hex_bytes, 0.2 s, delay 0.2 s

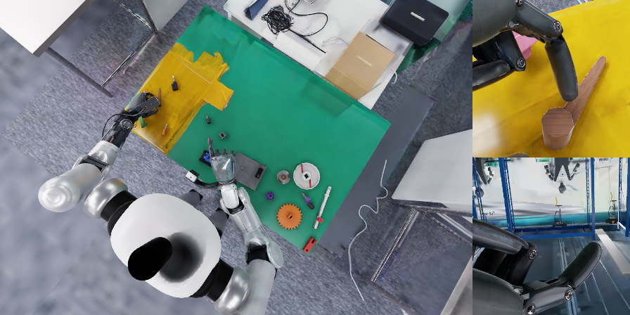R -79 817 144, -5 39 92, -5 -92 39, 99, tips 104 104 75, 61 169 147, 33 96 74, 11 104 76, -12 113 68. L -398 1074 413, 58 79 19, 0 23 -97, 42, tips 51 -123 97, 3 -141 151, -10 -96 73, -31 -98 75, -50 -97 68. Camera 1117, 1 99 13, 100 -1 0

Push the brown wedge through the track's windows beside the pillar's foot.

8008008008008008001278008008008008008008008008008008008008008008007E97F5837800800800C687EB7F27D38078317EB800800800800800800800800800
